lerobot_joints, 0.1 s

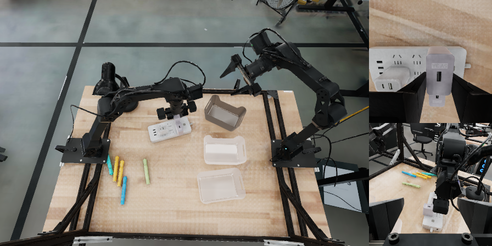R joints -57 93 91 -65 -69 109, 186 -139 326, -39 86 -34, 89 45 11, 79. L joints 22 125 112 -77 -1 -85, 155 65 102, 2 2 -100, 29 -96 -1, 28. Camera -262 26 923, 43 0 -90, 2 -100 1
{"right_j1.pos": -56.6, "right_j2.pos": 93.1, "right_j3.pos": 91.2, "right_j4.pos": -64.8, "right_j5.pos": -69.1, "right_j6.pos": 108.5, "right_grip.pos": 99, "left_j1.pos": 22.5, "left_j2.pos": 125.3, "left_j3.pos": 111.8, "left_j4.pos": -76.7, "left_j5.pos": -1.0, "left_j6.pos": -85.2, "left_grip.pos": 35}

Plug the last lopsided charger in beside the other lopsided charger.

{"right_j1.pos": -56.6, "right_j2.pos": 93.1, "right_j3.pos": 91.2, "right_j4.pos": -64.8, "right_j5.pos": -69.1, "right_j6.pos": 108.5, "right_grip.pos": 100, "left_j1.pos": 22.5, "left_j2.pos": 125.5, "left_j3.pos": 111.6, "left_j4.pos": -76.4, "left_j5.pos": -0.9, "left_j6.pos": -85.2, "left_grip.pos": 0}
